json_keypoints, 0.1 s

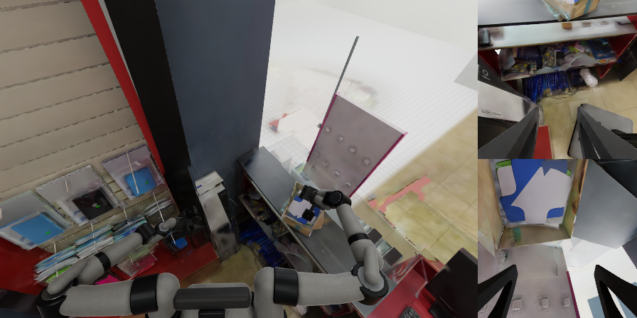R 461 -409 240, 49 -2 -87, 42 88 22, 79. L 342 115 218, 28 -75 -60, -93 -36 1, 39. Camera -83 -63 1159, 66 0 -76, 0 -100 0
{"right": {"points": [402.2, -406.5, 344.3, 440.3, -452.2, 229.0, 482.1, -365.2, 250.8]}, "left": {"points": [308.1, 204.9, 289.5, 314.6, 104.3, 218.1, 369.8, 125.5, 217.7]}}

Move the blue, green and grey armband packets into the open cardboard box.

{"right": {"points": [399.0, -405.3, 344.5, 434.9, -451.2, 228.5, 477.2, -363.9, 249.5]}, "left": {"points": [308.1, 204.9, 289.5, 314.0, 104.0, 218.1, 370.4, 125.8, 217.6]}}
